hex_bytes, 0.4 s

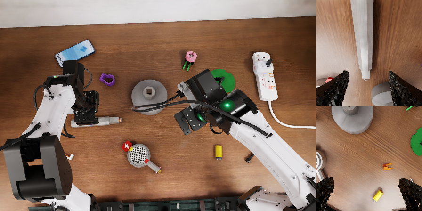R 100 729 250, -19 94 28, 84 0 54, 93. L -229 829 281, 12 99 2, -5 -2 100, 62. Camera 906, -1 94 35, 100 1 0

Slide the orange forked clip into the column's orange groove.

8008008008008008000228048008097F27FF7FE560
